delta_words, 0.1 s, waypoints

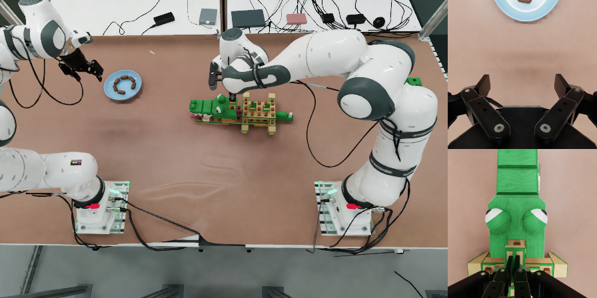R 22 934 682, 1 100 0, 7 0 100, 6. L -577 821 702, 0 100 0, 100 0 -2, 88. Camera 1087, -2 91 42, 100 2 0

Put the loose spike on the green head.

R down 7 away 1 tipleft 1 close 6 L right 0 tipright 1 open 1
